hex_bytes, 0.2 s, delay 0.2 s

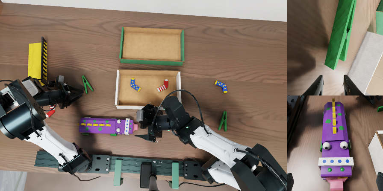R -11 824 152, -86 52 4, 6 3 100, 90. L -272 892 300, 74 58 35, 45 -80 40, 23. Camera 925, 1 95 31, 100 -1 0

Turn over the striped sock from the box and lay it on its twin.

80080080080080080000C7FA7ED80C8027EF7FEC01
